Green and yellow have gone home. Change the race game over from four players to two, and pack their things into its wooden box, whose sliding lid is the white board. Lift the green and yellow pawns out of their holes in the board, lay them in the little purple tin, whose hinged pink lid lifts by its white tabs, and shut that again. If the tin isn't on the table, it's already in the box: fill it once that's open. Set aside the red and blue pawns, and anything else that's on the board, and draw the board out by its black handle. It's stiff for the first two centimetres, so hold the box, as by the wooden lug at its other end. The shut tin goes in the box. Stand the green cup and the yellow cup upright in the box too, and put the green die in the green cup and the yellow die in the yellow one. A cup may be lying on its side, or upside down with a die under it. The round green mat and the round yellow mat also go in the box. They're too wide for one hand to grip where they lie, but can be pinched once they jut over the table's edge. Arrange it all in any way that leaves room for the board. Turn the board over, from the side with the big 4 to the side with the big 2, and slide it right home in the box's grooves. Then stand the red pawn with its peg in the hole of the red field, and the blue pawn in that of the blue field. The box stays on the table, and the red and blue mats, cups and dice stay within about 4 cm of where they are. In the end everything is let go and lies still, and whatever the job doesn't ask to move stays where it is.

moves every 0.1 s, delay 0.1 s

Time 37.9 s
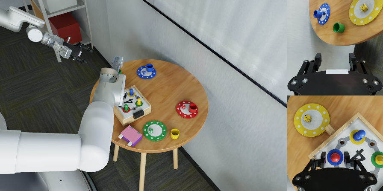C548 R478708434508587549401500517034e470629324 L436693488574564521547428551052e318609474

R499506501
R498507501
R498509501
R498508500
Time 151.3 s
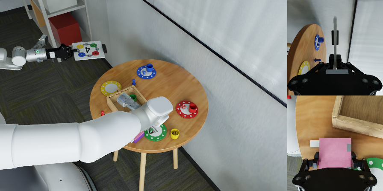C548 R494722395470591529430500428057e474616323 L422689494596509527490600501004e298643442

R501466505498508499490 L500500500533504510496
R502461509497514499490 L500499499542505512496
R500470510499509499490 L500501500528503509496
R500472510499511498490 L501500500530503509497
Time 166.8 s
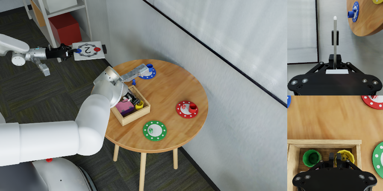C548 R501713432546584530446500584004e465631336 L422690494596509527509400503004e301631456

R500508499
R500507499
R500507500
R499507500
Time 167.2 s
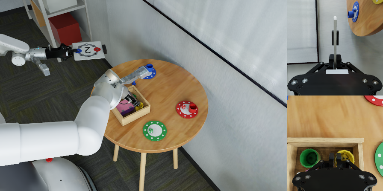C548 R501717431546584530446500584005e464632336 L422690494596509527509400503004e301631456

R499507499
R500505499
R500502500499500500514
R500500500499500500510
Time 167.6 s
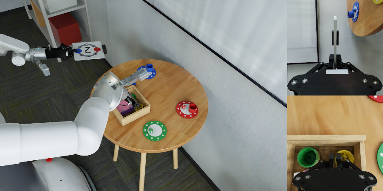C548 R500719431546584530446500584005e464633337 L422690494596509527509400503004e301631456

R500500500500500500507
hold
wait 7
R500488500
R500477500
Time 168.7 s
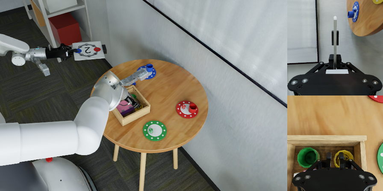C548 R500719431546584529446500584014e464633337 L422690494596509527509400503004e301631456

R503472497500506499528
R504474492500512499528
R506485482501516499518
R510494473502518497500
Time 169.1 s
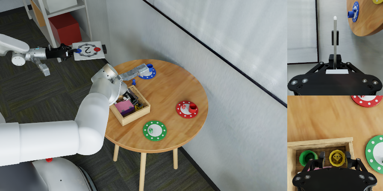C548 R501709428550583523457501590040e466630335 L422690494596509527509400503004e301631456

R510501466501518497500
R508502466500517498500
R505500481500510499500
R504501485501508498500
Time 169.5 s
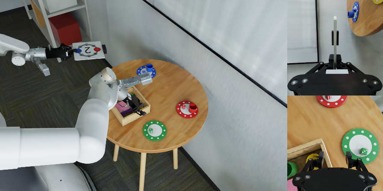C548 R506709415558581510480502598042e466632330 L422690494596509527509400503004e301631456

R505502481502511497500
R505504479501510498500
R503502488500506499500e504492500
R502504492500505499500e503490504
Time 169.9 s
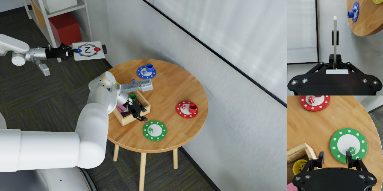C548 R507710408561579503494501600042e467634328 L422690494596509527509400503004e301631456

R505504494500503497500
R503506495500503498500
R501506495500503499500
R500506496500503500500e501495504
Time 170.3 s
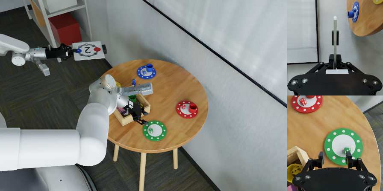C548 R509711405563578500500500600042e467632329 L422690494596509527509400503004e301631456

R501506495500503499500e501493505
R504503497
R502503498500502499500
R501502499
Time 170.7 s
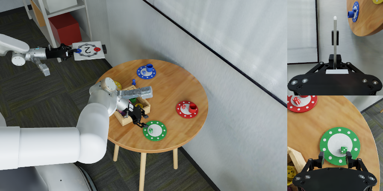C548 R509714403564577498503500600042e467631330 L422690494596509527509400503004e301631456

hold
hold
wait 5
R504502492
R508503485
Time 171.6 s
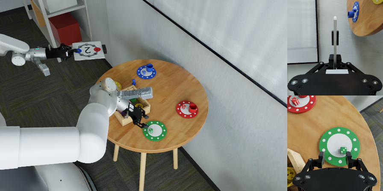C548 R510714402564577497504500600042e467631330 L422690494596509527509400503004e301631456

R507503487
R506507493
R506511497
R507512495
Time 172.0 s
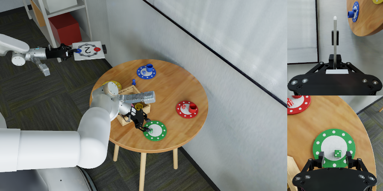C548 R512716399564577497505500600042e468631327 L422690494596509527509400503004e301631456

R505508496e501498500
R503507499e501498501
R504505501
R504505501
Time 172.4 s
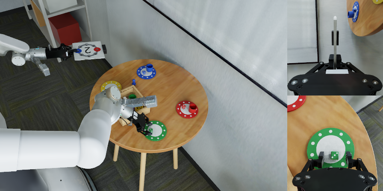C548 R514720397564577497505500600042e467632328 L422690494596509527509400503004e301631456

R503507500
R502507500
R501505500
R501503500500499500468
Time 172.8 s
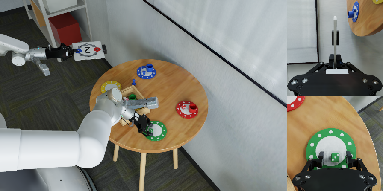C548 R515722397564577497505500600042e467633328 L422690494596509527509400503004e301631456

R501501500500499500468
R501500499500499500479
R501500499500499500495
R501500499500499500495
